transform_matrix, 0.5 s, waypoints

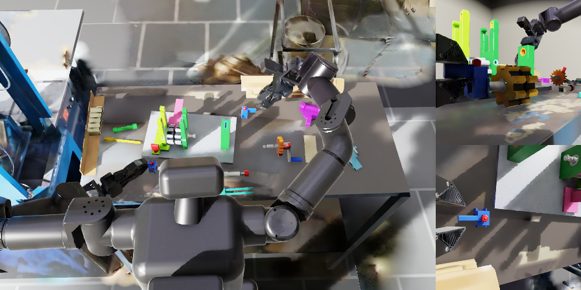R 587 -250 100, 7 51 -86, 100 -5 5, 29. L 344 194 61, 62 -79 0, 0 0 -100, 19. Camera -323 -65 1276, 52 -1 -85, -2 -100 0
right matrix: 0.022 0.998 0.067 0.587 0.858 -0.053 0.511 -0.250 0.513 0.046 -0.857 0.100; gripper: 0.029
left matrix: -0.788 0.003 0.615 0.344 -0.615 0.005 -0.788 0.194 -0.005 -1.000 -0.002 0.061; gripper: 0.019

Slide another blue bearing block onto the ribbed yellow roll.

right matrix: 0.027 0.998 0.059 0.591 0.867 -0.052 0.495 -0.250 0.498 0.038 -0.867 0.084
left matrix: -0.789 0.002 0.615 0.344 -0.615 0.006 -0.789 0.194 -0.005 -1.000 -0.003 0.060; gripper: 0.004
